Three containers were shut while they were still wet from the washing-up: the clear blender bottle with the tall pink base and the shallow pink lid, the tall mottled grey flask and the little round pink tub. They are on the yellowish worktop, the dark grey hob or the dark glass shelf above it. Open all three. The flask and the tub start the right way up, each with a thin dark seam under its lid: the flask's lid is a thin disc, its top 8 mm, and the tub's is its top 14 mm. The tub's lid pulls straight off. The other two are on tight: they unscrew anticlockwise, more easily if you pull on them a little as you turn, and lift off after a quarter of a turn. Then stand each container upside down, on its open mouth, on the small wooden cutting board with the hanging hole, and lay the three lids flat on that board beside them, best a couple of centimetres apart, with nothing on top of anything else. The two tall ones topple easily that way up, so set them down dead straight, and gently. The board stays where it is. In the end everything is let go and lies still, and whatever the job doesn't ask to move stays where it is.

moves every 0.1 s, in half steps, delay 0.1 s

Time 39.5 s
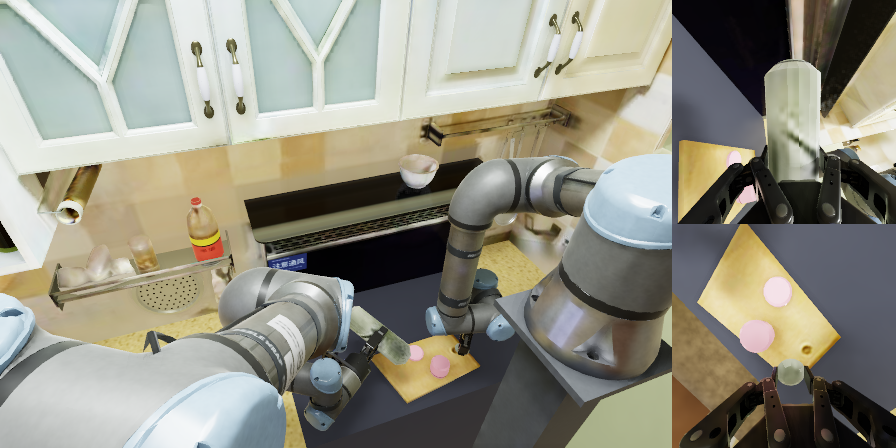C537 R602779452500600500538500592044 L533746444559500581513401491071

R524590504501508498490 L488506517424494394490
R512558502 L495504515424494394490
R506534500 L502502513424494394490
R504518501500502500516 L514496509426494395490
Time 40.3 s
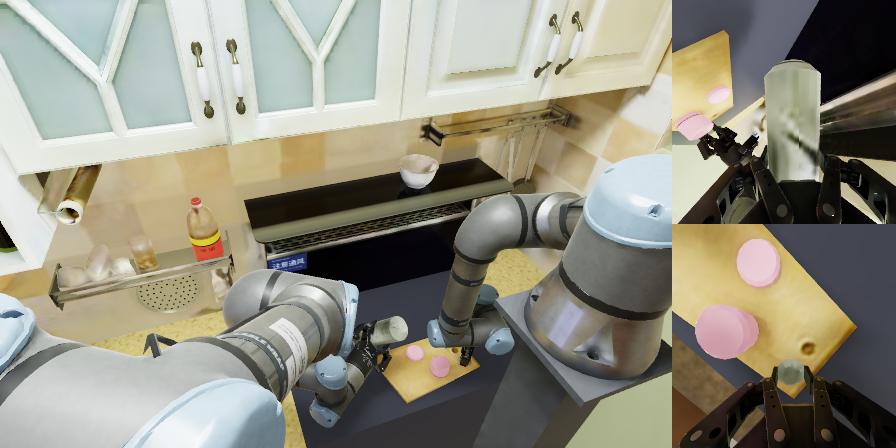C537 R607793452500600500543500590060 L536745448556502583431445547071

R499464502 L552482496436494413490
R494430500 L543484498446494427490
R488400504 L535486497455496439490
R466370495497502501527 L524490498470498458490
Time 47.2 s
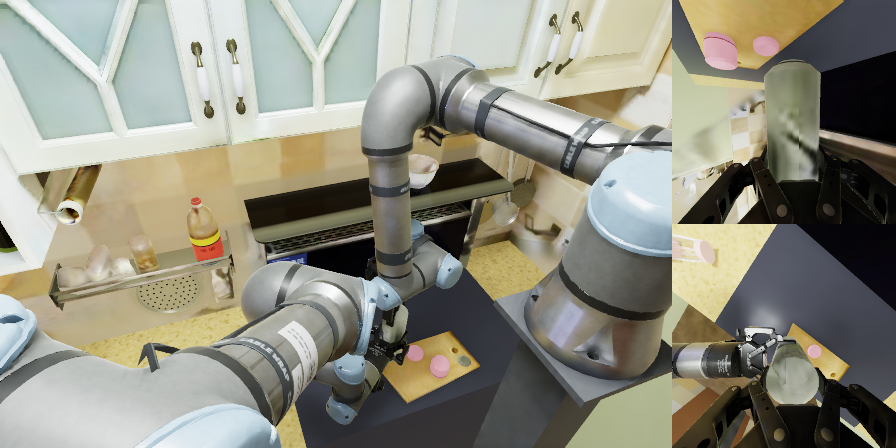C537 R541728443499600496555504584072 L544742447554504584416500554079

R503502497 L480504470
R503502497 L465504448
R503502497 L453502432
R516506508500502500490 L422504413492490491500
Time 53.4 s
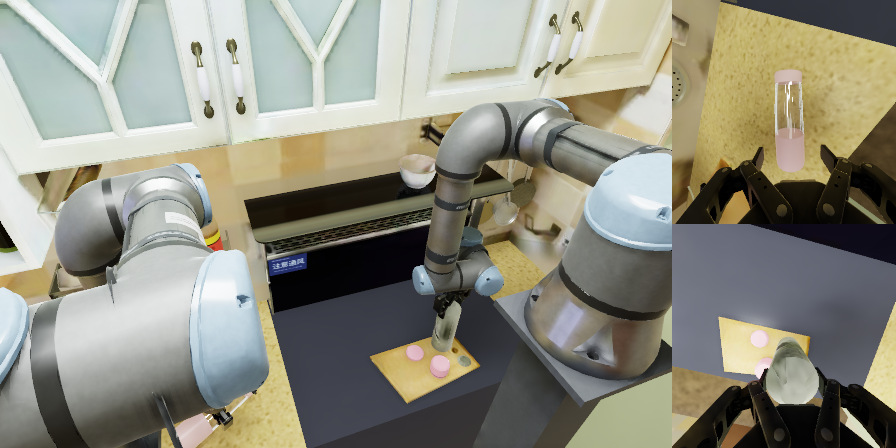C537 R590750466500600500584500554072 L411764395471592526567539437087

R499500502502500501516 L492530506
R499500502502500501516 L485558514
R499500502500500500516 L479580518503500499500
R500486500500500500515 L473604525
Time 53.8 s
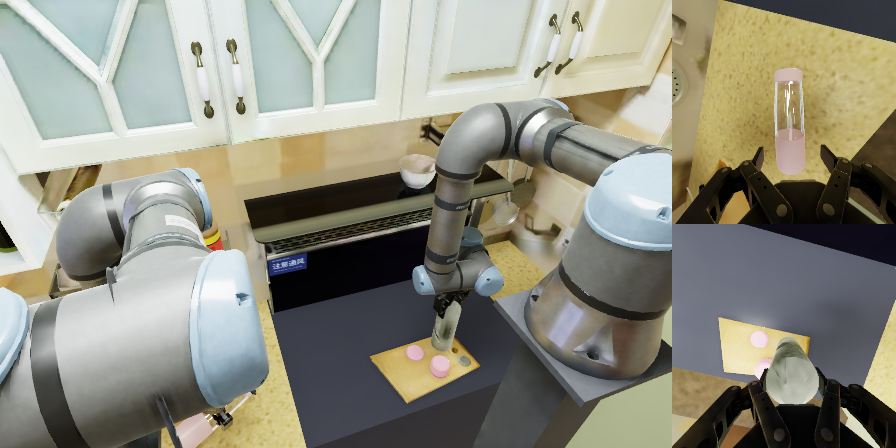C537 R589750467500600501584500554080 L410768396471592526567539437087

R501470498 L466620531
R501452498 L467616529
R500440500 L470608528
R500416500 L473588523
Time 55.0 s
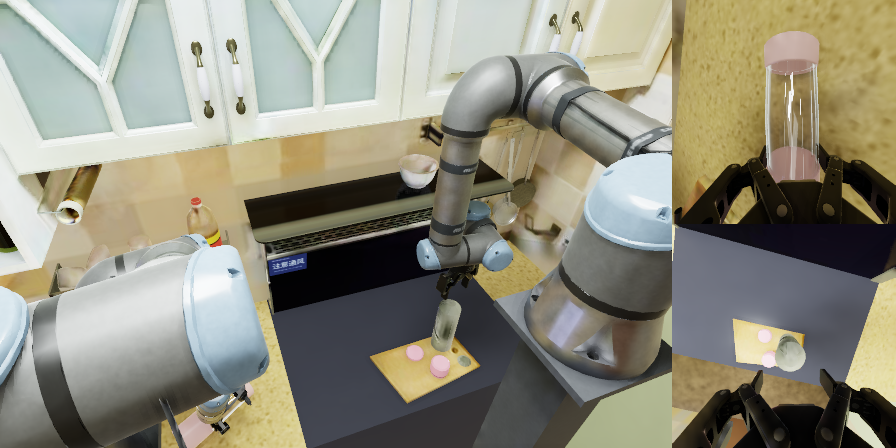C537 R589728466500600501584500554087 L403791403472592527567539437074

R499496502 L501504498500500500460
L501504498500500500460
hold
hold
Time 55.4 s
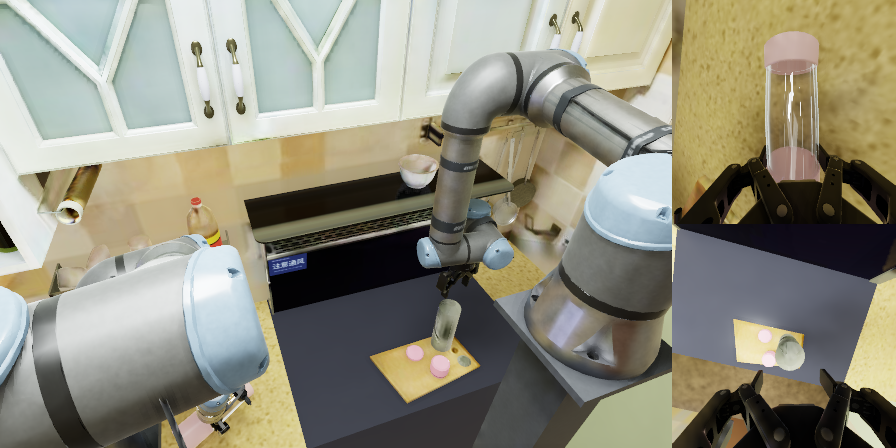C537 R589727467500600501584500554087 L403791403472592527567539437074

R500500500 L500500500
hold
hold
hold
R481496500498504499500 L503482505
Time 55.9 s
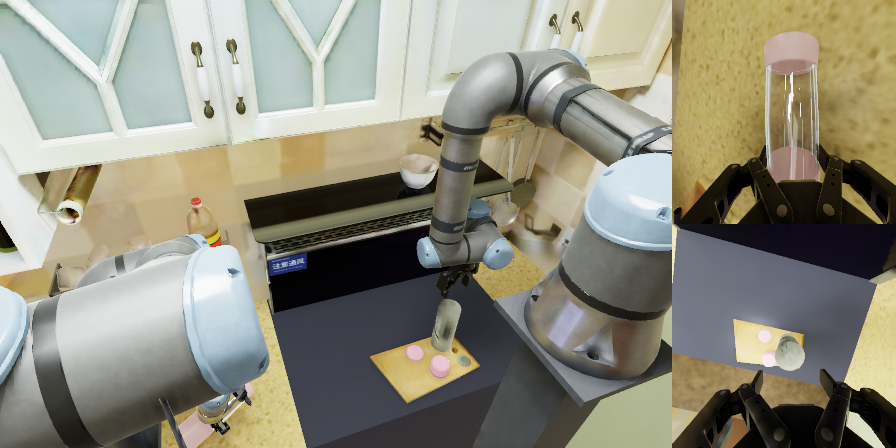C537 R589727467500600501584500554087 L404791402472592527567539437074

R462492500494506498500 L507462504503500499490
R427484497492512499500 L530436512510502491490
R399478493490518499500 L552416522516502482490
R365470480490524499500 L597410539530504466490
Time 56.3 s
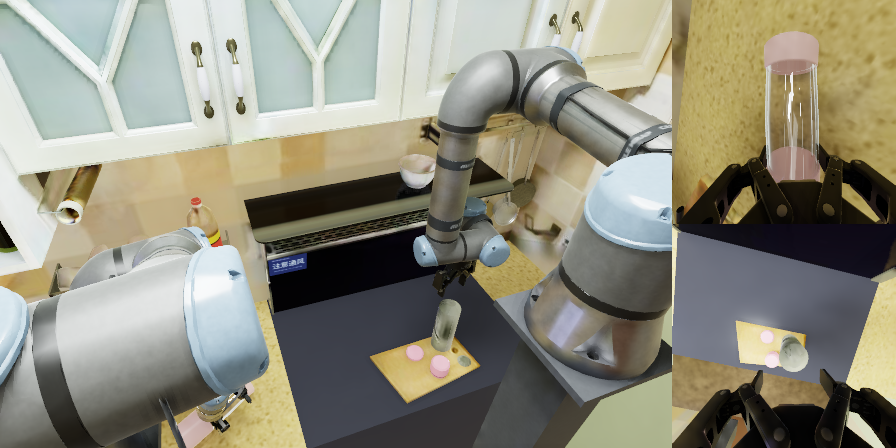C537 R586726467500600499586500551087 L405787403473592528568539438074

R338464469492528499500 L635410550542506451490
R315460453494532500500 L671412562555508438490
R300456441496534501500 L694416569563508431490
R291454430496536501500 L706416571568510424490
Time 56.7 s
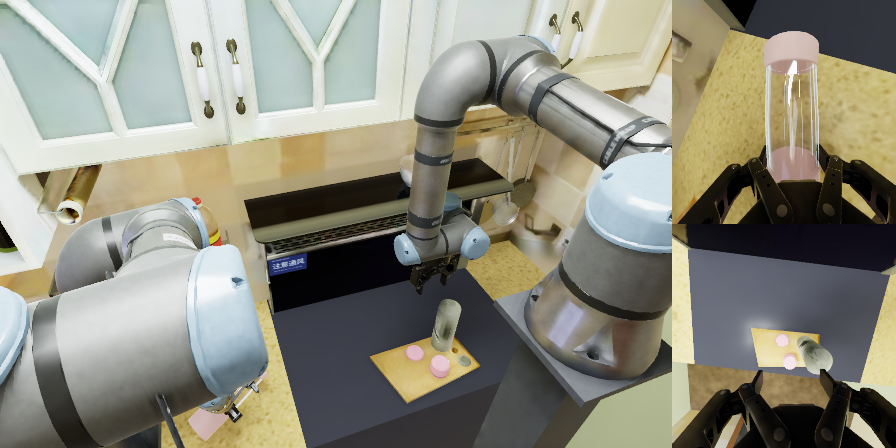C537 R567722464500600495591502541087 L419778409490590543573536442074

R287452424497538501500 L712414571571512420490
R286452422497538503500 L717412571572514417490
R284452421495538503500 L716410566575518415490
R284452421495538503500 L717410558571522414490
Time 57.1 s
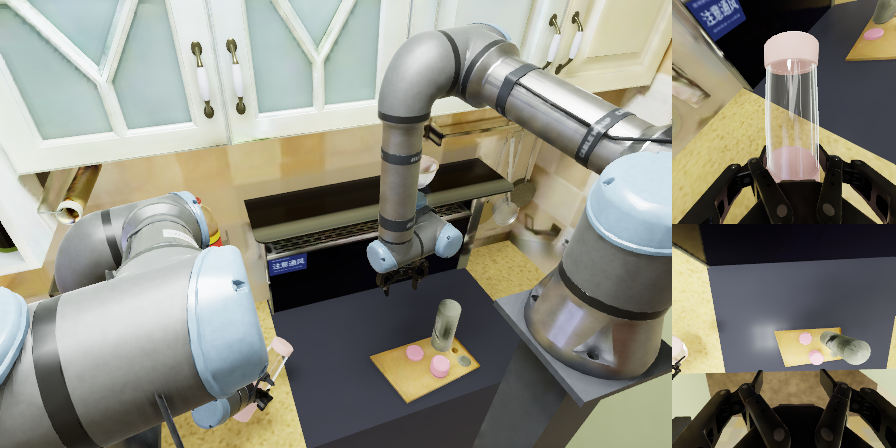C537 R542716455499600494596503527087 L444768419519571568582527449074

R284450421494538504500 L712410552570526416490
R288448414496542505500 L698414545565530420490
R293444407501544504500 L682418542559532425490
R312452399503542503500 L654430531548532438490
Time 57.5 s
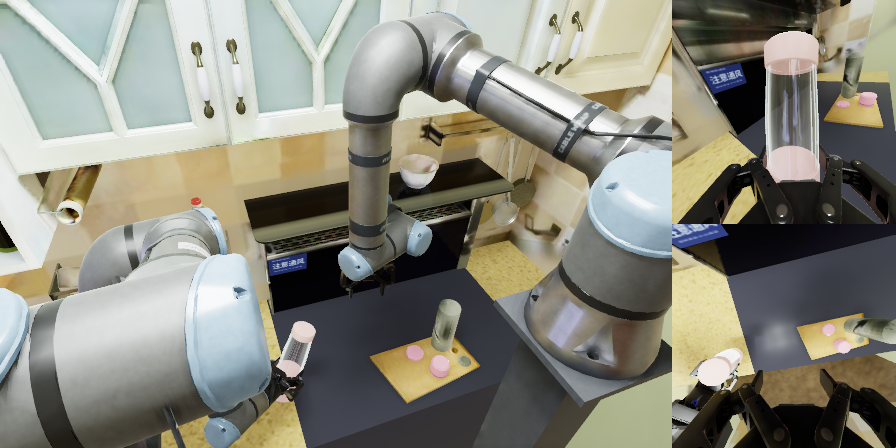C537 R516710446496600492599504510087 L469757426545537582584513448074

R329460394508540503500 L630440521541530448490
R361476398508532503500 L591458512527522465490
R388490407508526501500 L558472505516514478490
R426496433504516499500 L532484500508508488490
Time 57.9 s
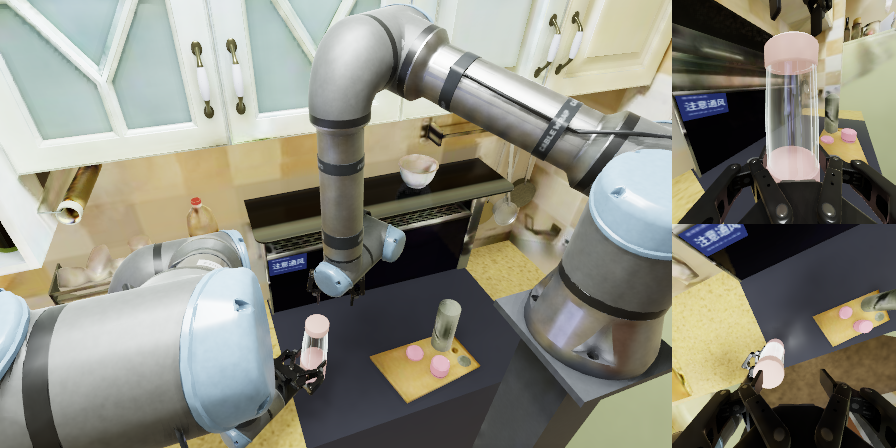C537 R496705434494600495600505494087 L485750430559510580580505440074

R453500457503510499500 L517492499504504495490
R477502475 L509496499
R489502488 L505498497
R496502492
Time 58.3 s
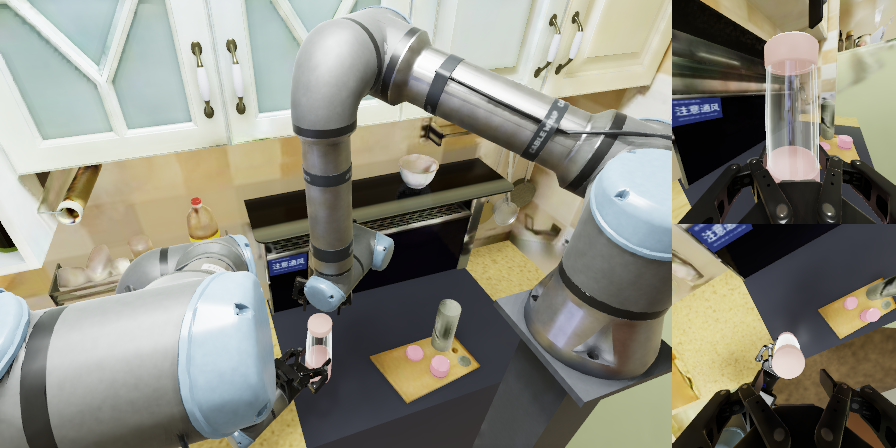C537 R488705428494600497599505489087 L487748430562506579579503438074

R497502495
R499502496
hold
hold
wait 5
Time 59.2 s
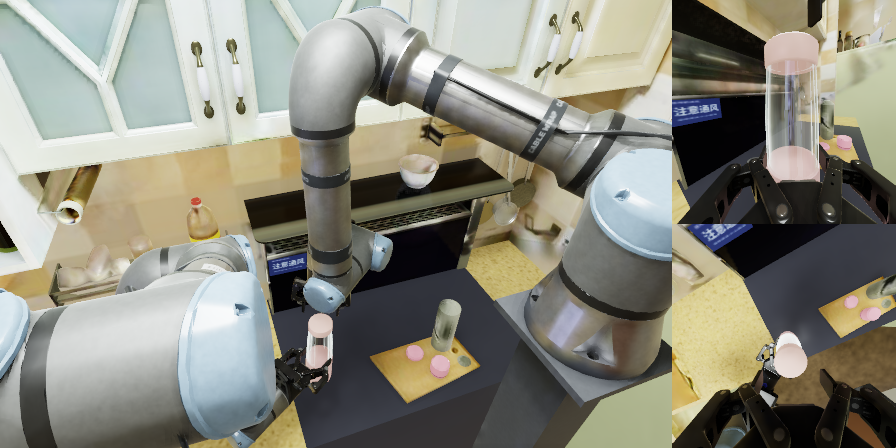C537 R488705427494600497599505488087 L488748430562506578578503438074

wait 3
R500518500
R500536500
R498560499
R496576499
R496574499
R494568498
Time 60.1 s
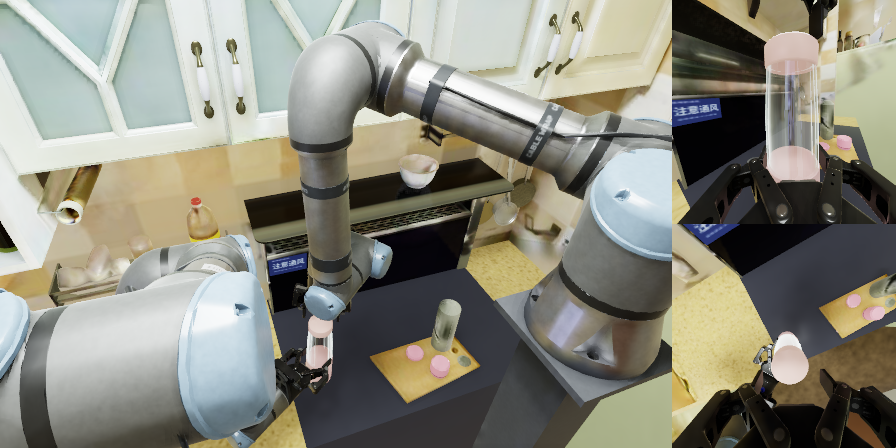C537 R488711427495600497599505488087 L488748430562506578578503438074

R496548499
R496530501
R497516501499500502460
R497510501499500502460
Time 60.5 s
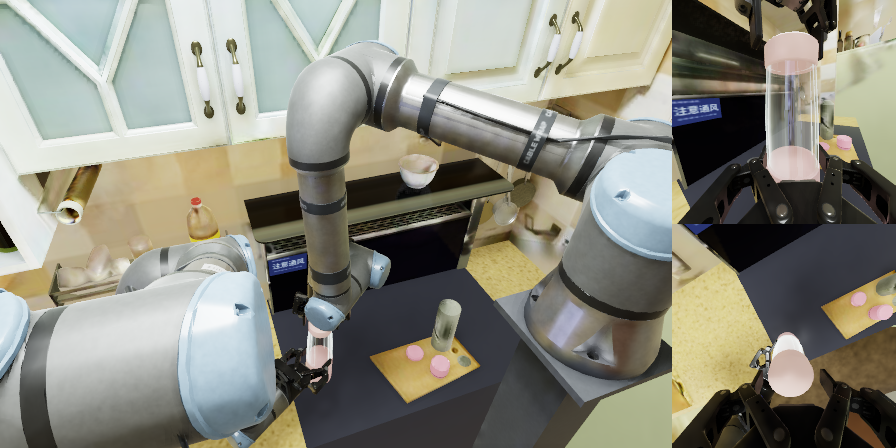C537 R488718427495600497599505488087 L488748430562506578578503438074

R497506501499500502460
hold
R499502502500500500460
R500500500500500500460
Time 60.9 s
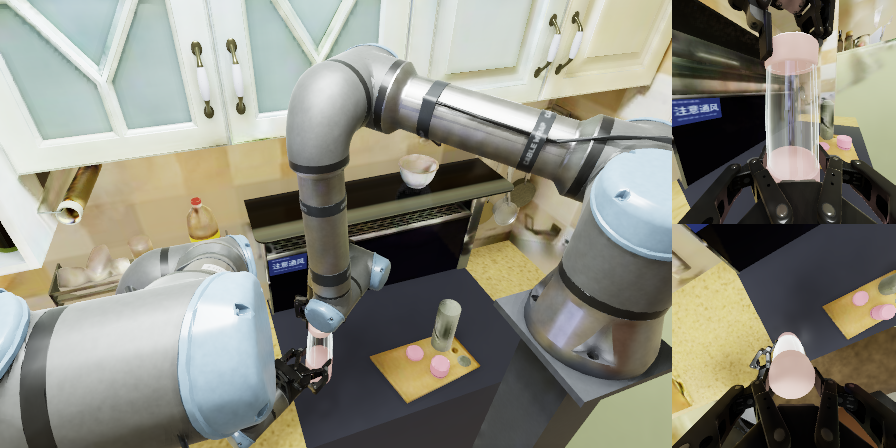C537 R487719427494600497599506488066 L488748430562506578578503438074

R500500500500500500460
R500500500500500500460
R500500500502478501490
R500498500504456501490
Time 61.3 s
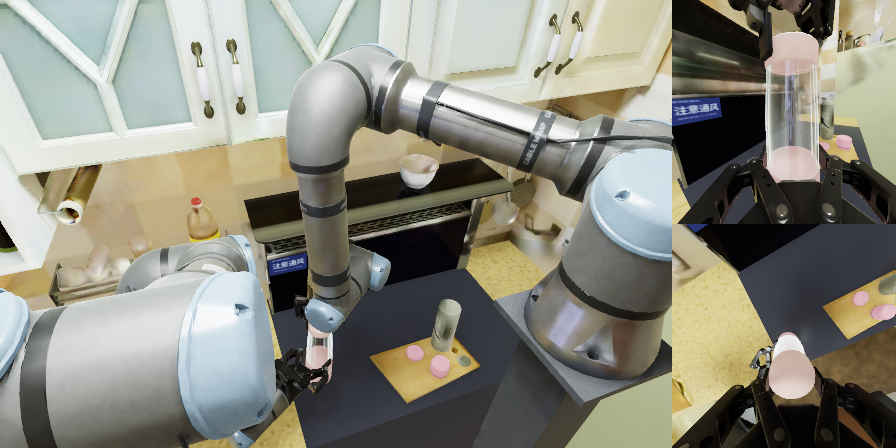C537 R487719427494600497599506489066 L488748430562506578578503438074

R502496501506410502490
R502494501509372503490
R502492501511342504490
R499490502511324504490
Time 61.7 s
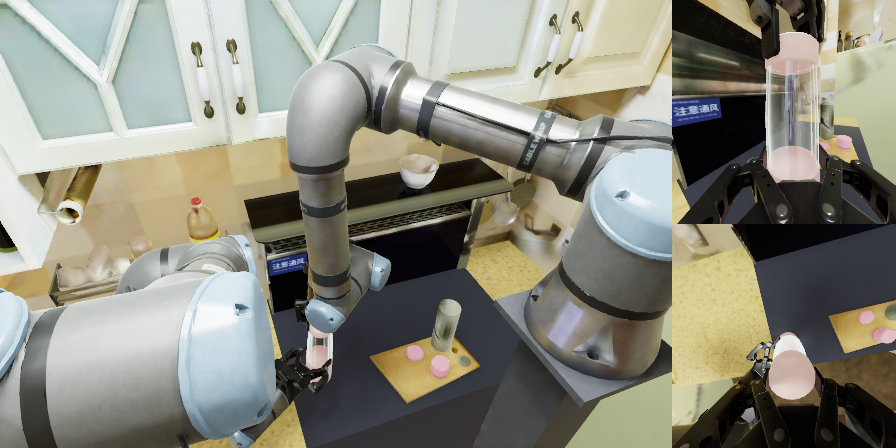C537 R488719427494600497598506520066 L488748430562506578578503438074

R497488503511316506490
R497490503513310506490
R495492503513304506490
R495494503513298506490
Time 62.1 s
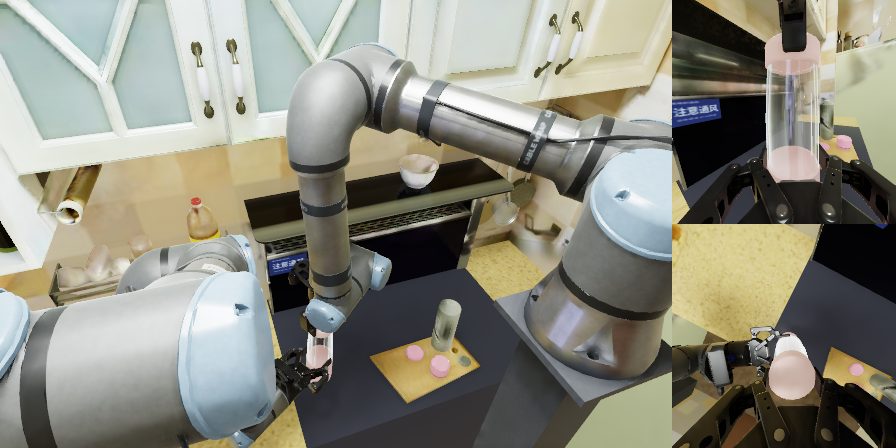C537 R488718427494600498562505578066 L488748430562505578578504438074

R495494503511330506490
R495492503509362505490
R496476501505402504490
R497462501504440501490
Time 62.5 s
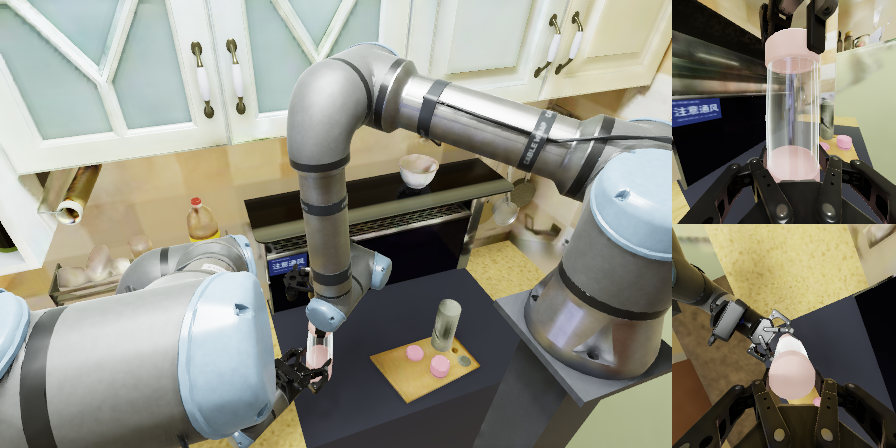C537 R488718427494600498500502600066 L488748430562506578578504438074

R499438502502468501490
R501418503502486501490
R501430503500494500490
R501446504
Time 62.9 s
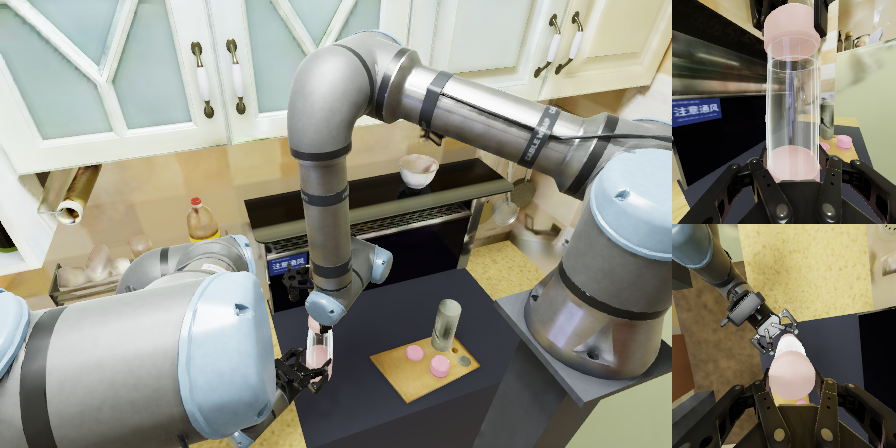C537 R488712427494600498481501598066 L488748430562506578578504438074

R501464503
R501478503
R500500500
R500500500
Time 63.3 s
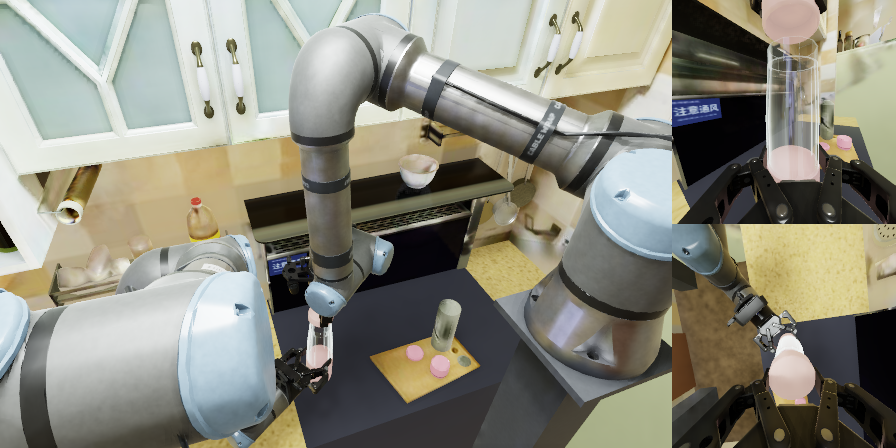C537 R488707427494600497481501598066 L488748430562506578578503438074

hold
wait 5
R512488508500502500490
R524476516499504502490
R554476533499510502490
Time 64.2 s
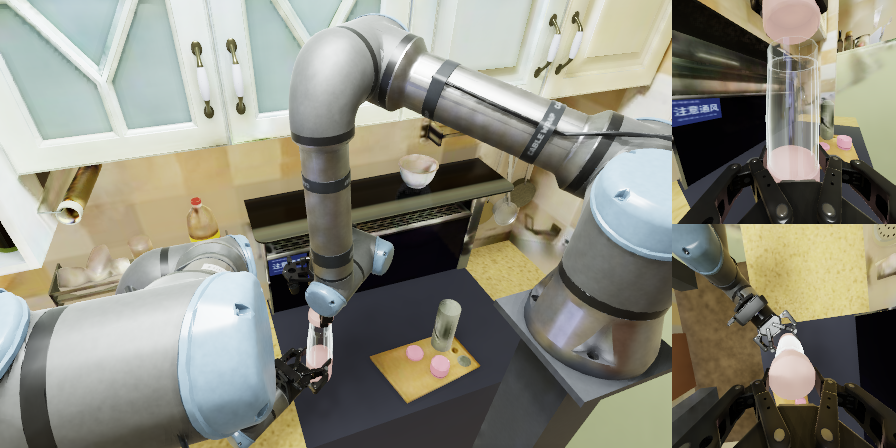C537 R489707427494600497481502598066 L488748430562506578578503438074

R577478547499514502490
R602516560498522499490
R621552568499528497490
R624600565499532496490
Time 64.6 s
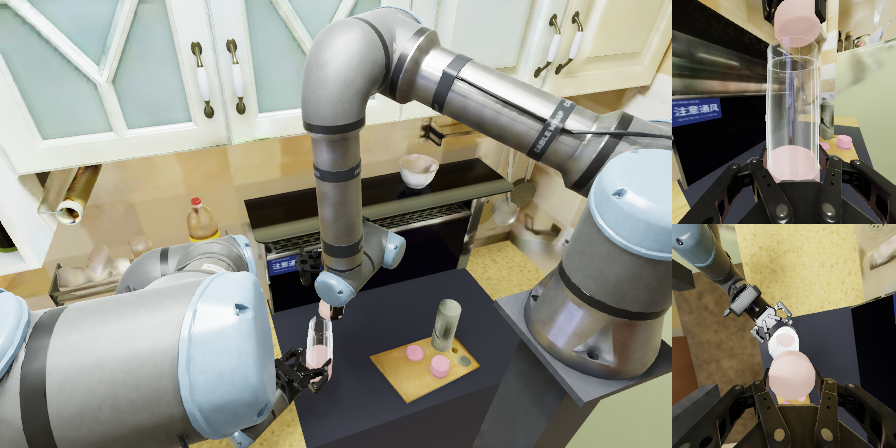C537 R499706433494600497488502599066 L488748430562506578578503438074

R625638561497536495490
R617666554497538495490
R611684548497540495490
R606696544500540494490
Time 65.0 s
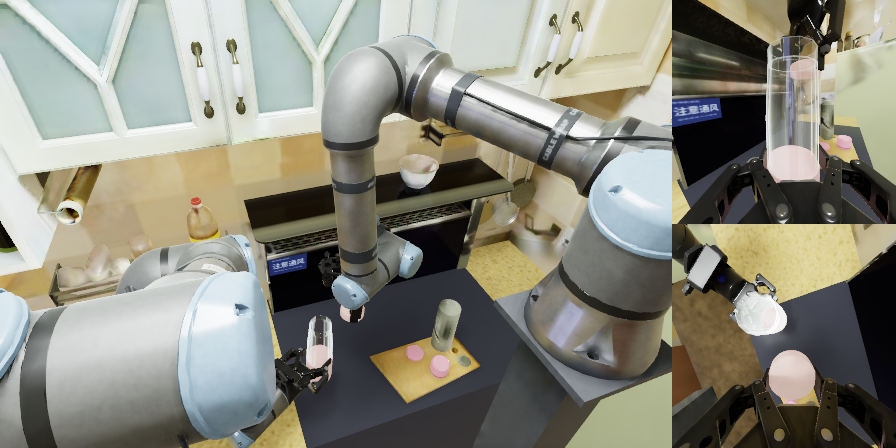C537 R513723441495600497503503600066 L488748430562506578578503438074

R604700541500540494490
R603702539500540494490
R604704537500540494490
R602704534502540494490 L497502501506500506490
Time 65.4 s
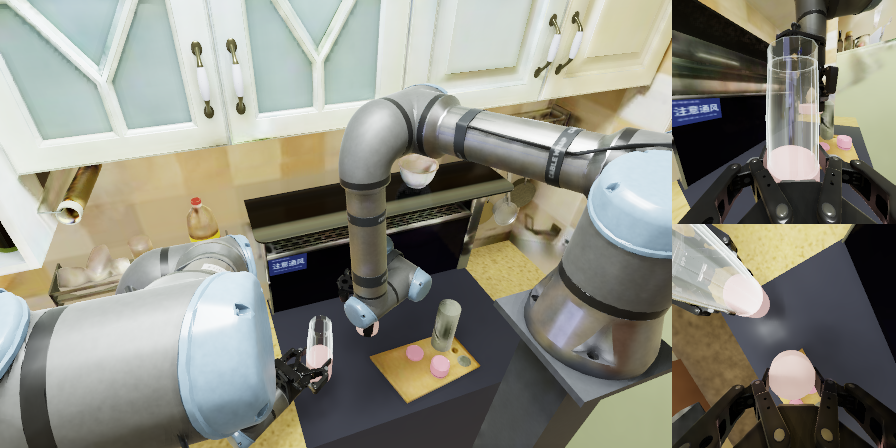C537 R524744445497600498517503598066 L488748430562506578578503438074

R602704534502540494490 L497504501512500515490
R595700530502538494490 L492508504522500529490
R590696528504536495490 L487510506531500540490
R570676519502528494490 L480516508541500554490
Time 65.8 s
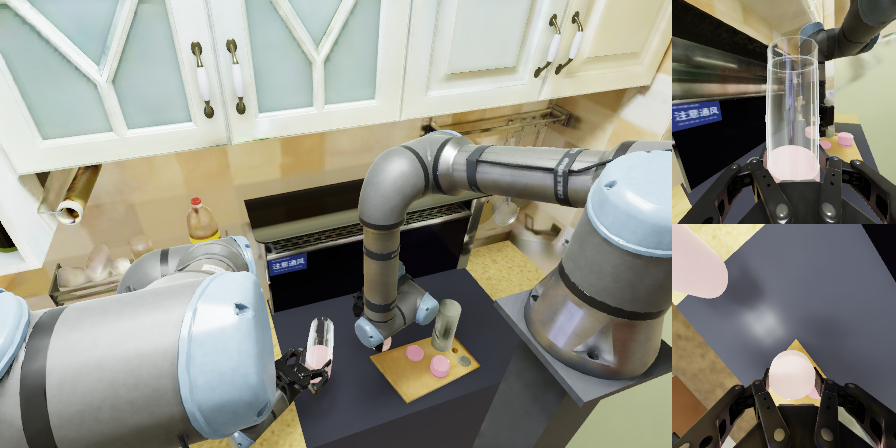C537 R535768450499600499533501594066 L487749430562506579578510438074

R552658513501520496490 L474520508550500565490
R534620507501514496490 L467522510559502577490
R520590503501508498490 L463524511566504587490
R513558500 L465520511570504593490
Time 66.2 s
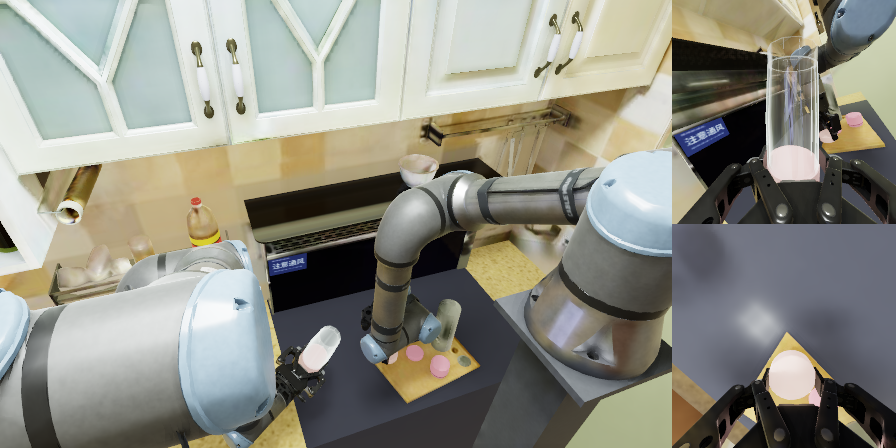C537 R542788452500600500542500591066 L485751431560506580571541443074

R507534498 L468514513574506599490
R505518497500502500514 L480506510576504599490
R503510497500500500513 L489498509576504601490
R503506499500500500513 L502490507575502603490
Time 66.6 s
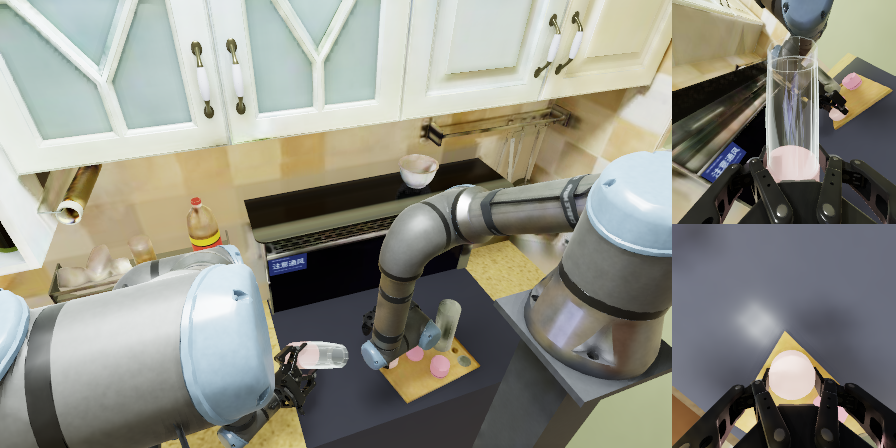C537 R543793452500600500543500590066 L481753432560506580545580461074

R503504499500500500513 L510484508575500603490
R503482499500500500513 L523482506575502603490
R500462500 L529480508574502605490
R493428496 L536482506572504605490
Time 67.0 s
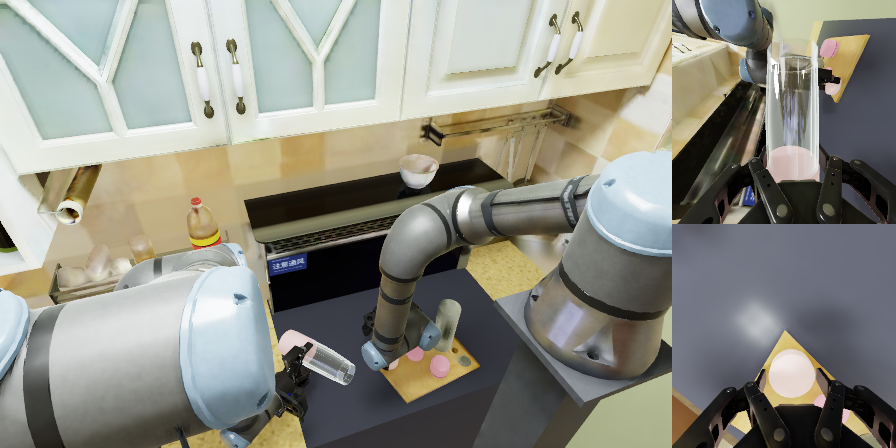C537 R543793452500600500543500590079 L482752432558506581505599489074

R483396494 L539482505572504605490
R461364477501502496508 L540484505572504605490
R441342461502504494508 L540486505572504605490
R427320448503504497508 L540488505572506605490
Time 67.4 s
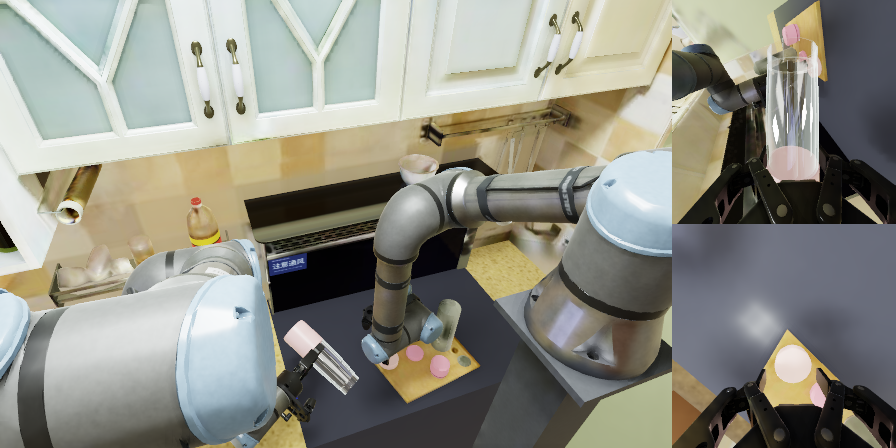C537 R541780450501600500544499590079 L487750432556506582458588522074

R418306437504504501508 L540490505572506605490
R419292435503500505500 L539492505572506605490
R420284435499498510500 L538492506571506602490
R421280440496500505500 L534492505566504594490
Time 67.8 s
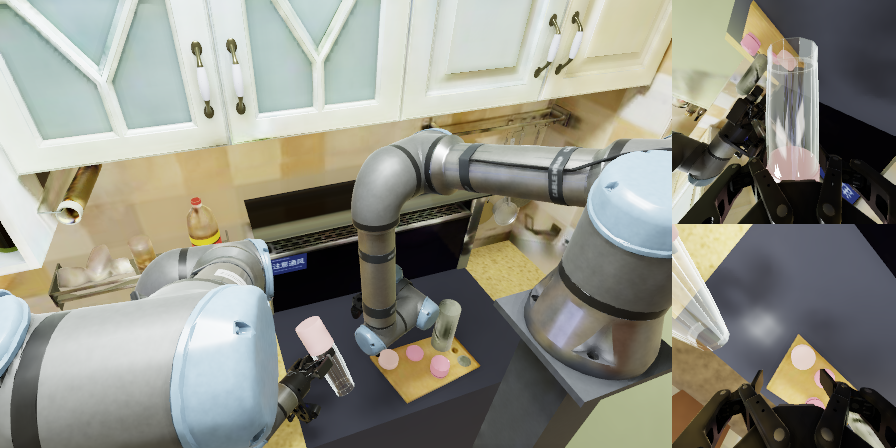C537 R532760444501600501545498589087 L492749432556506583430558543074

R422278444492502499500 L532492506562504586490
R405290445490506499500 L525492508552504572490
R388304443490510499500 L521494507543502561490
R365346448491514501500 L515494507530502542490
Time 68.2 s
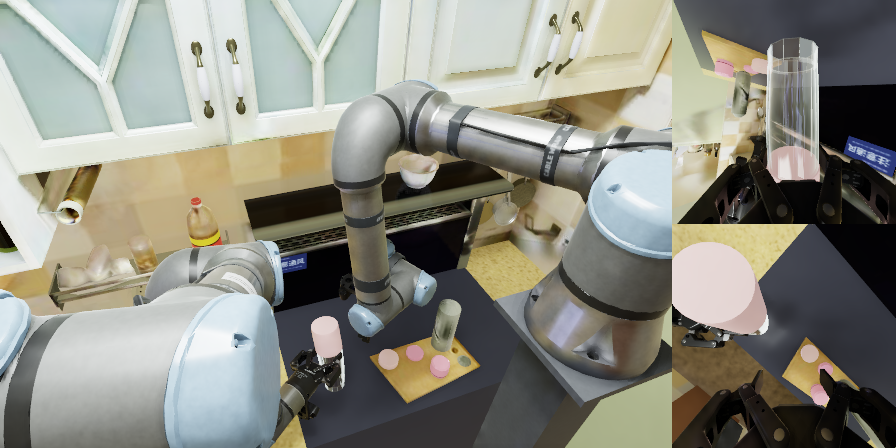C537 R522734437499600499545501589087 L495749432556505583418517554074

R349384453494518506500 L511496506518500527490
R353428466498518506500 L506496506512500515490
R365460476503518505500 L503496505506500508490
R402480484503514503500 L500496506
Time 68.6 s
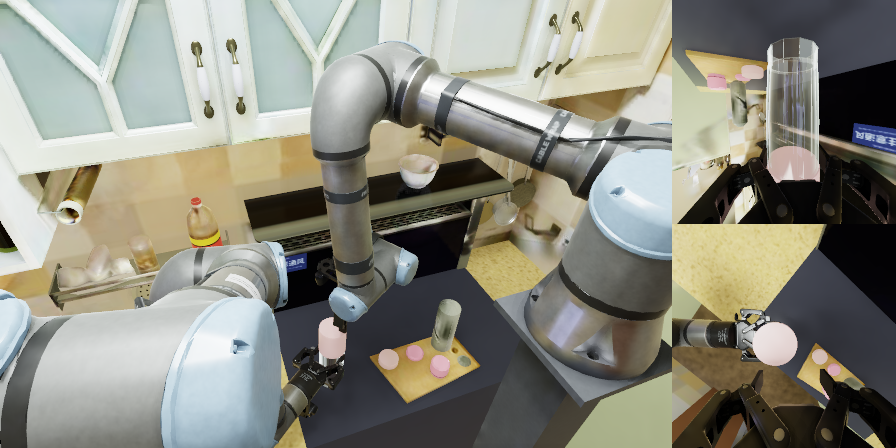C537 R506719432498600496551505586087 L497749433555505583417500555074

R436490491504508501500 L501496504
R463494496 L501496504
R482496498 L501496504
R489498501 L501496504
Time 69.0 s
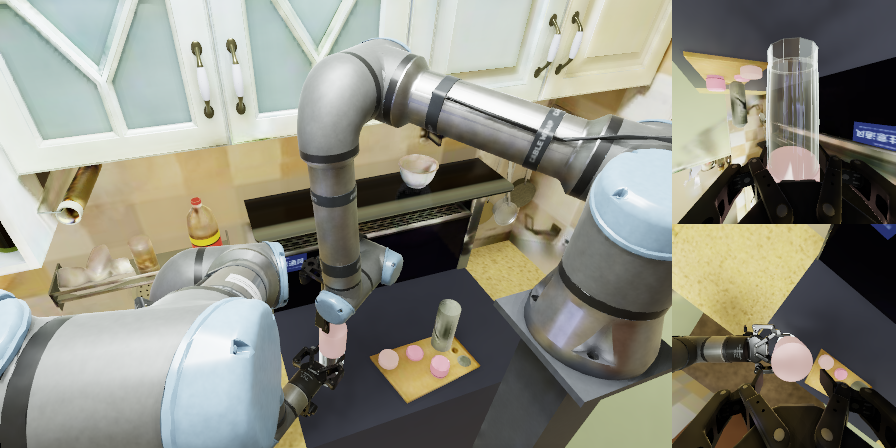C537 R497717430497600497555504584087 L497749433555505583417498555074

R494498500 L501498504
R496498501 L501498504
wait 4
R503512505497500501500
R506528508495500503500
R508550509494500504500
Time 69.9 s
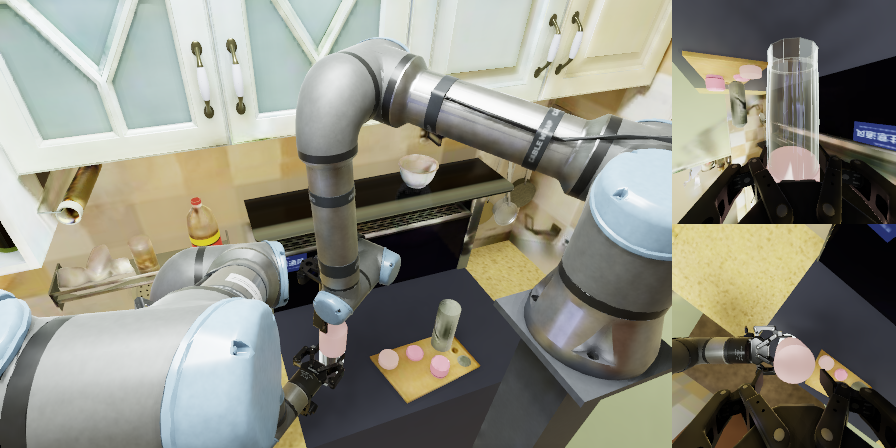C537 R495717430497600498555504584087 L497748433555505583417498555074

R513570506494500504500
R509576503
R506578500
R504568499
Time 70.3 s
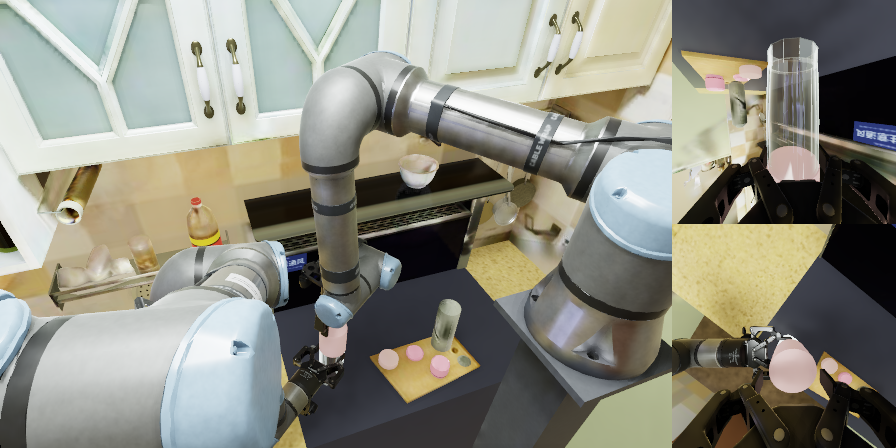C537 R496724431495600496555506584087 L497748433555505583417498555074

R503560497
R503542497
R505528497
R505516497498500499460
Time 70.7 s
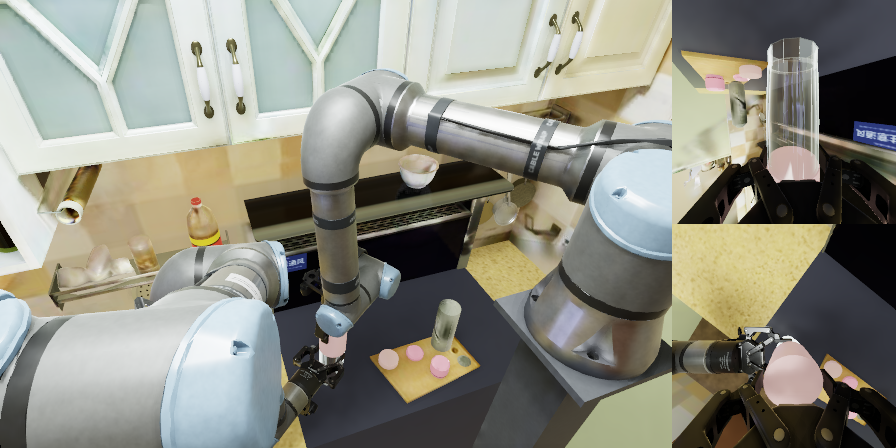C537 R496731431495600495555507584087 L497748433555505583417498555074

R505508497498500499460
R505506497498500499460
R505504497
R505504497500500500460
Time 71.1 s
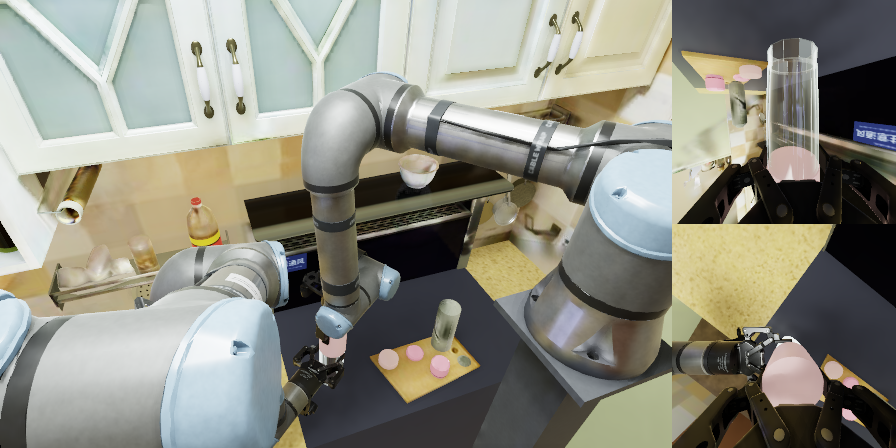C537 R496732431495600495555507583078 L497748433555505583417498555074

R505504497500500500460
R505504497500500500460
R505504497
R505504497
R505504497
R505504497
R505504497
R505504497 L501500498500500500514
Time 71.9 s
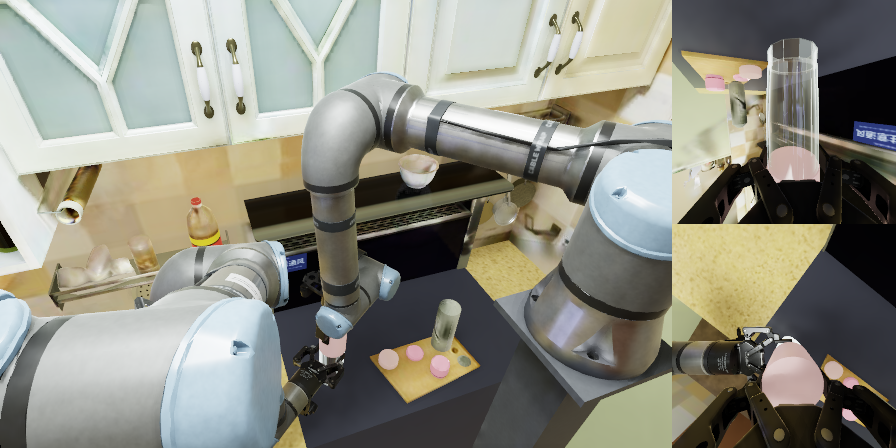C537 R496732431494600495555507583078 L497748433555505583417498555074

R505504497 L499500497500500500514
R505504497 L499500497500500500514
R505504497 L498500499500500500514
R505504497 L490498486500500500513
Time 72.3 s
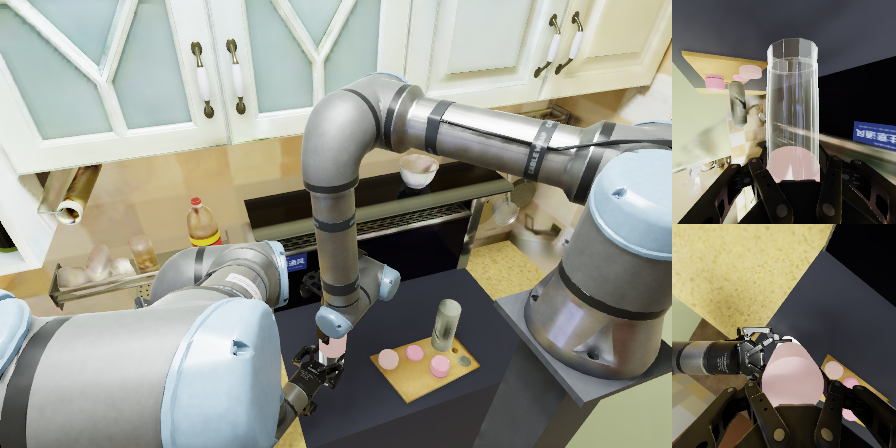C537 R496732431495600495555507584078 L497748433555504583417498555088

R503502499 L480500472
R503502499 L466498451
L455498432
R523500501498504499490 L440496408
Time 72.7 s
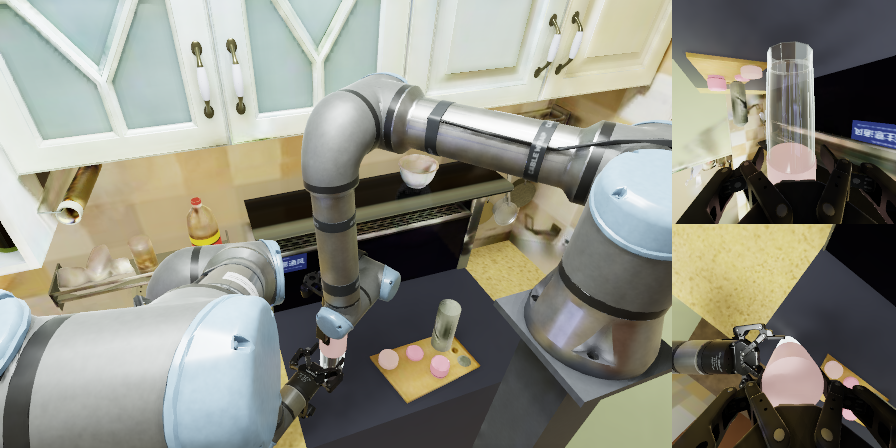C537 R496732431495600495555507583078 L495748430555504583417498555087

R540500505499508497490 L428496387
R577500505499514497490 L427496385
R604500503497518495490 L433498387
R642498499497526495490 L452498416
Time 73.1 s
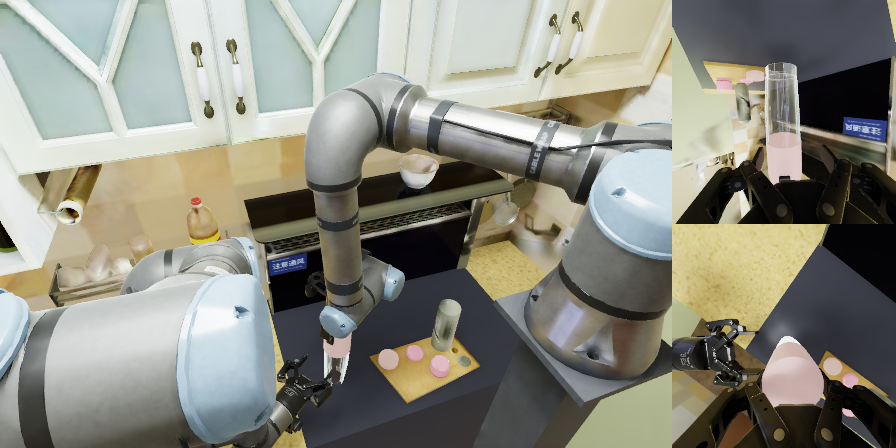C537 R501732431495600495557507582078 L487747419555504583417498555087

R671498494498532493490 L470500444
R697498490496536492490 L484502467
R716496486496540492490 L494502481
R722504492499542491490 L497504489
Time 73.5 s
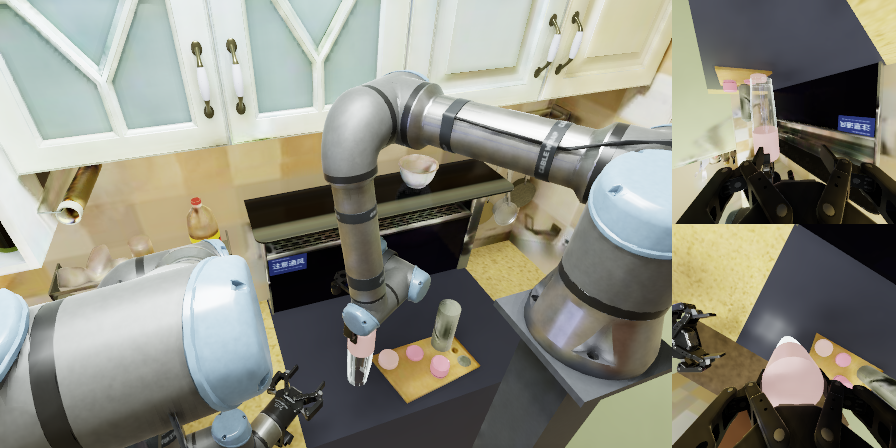C537 R520732431497600494566506574078 L482747412555504583417498555087

R726510500503544492490 L501504492
R703530511506540494490 L500504494
R678548522510536495490 L500504494
R632560521511528497490 L502504494
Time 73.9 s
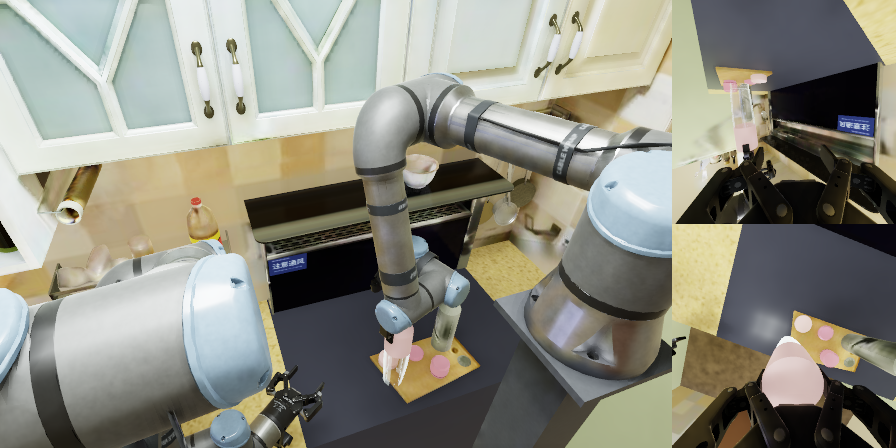C537 R546734431499600495579504562078 L482746411555504583417498555087

R593566519509520497490 L502504494
R555552512507512498490 L502504494
R531536508504506499490 L502504494
R516520503 L502504494
